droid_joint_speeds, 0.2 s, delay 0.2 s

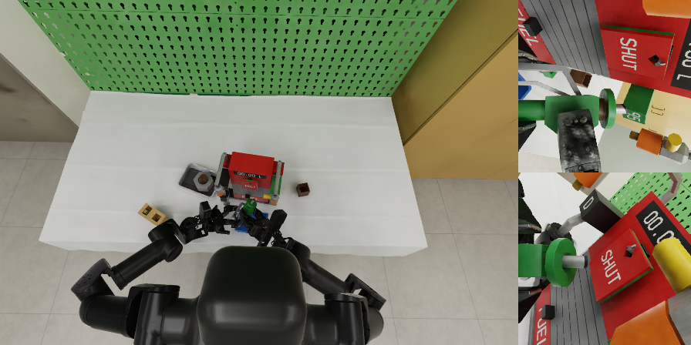R joints -2 -35 52 -130 -65 6 -42, 371 36 214, 77 53 -35, 27 -77 -57, 50. L joints -2 61 -42 -118 53 5 -16, 367 73 171, 42 -87 -27, -84 -48 26, 56. Camera 70 -6 1249, 42 0 -91, 5 -100 2

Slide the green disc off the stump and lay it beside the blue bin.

[-0.01, 0.00, 0.00, 0.01, 0.00, 0.00, 0.01, 0.91, 0.00, 0.00, 0.00, 0.00, 0.00, 0.00, 0.00, 0.85]
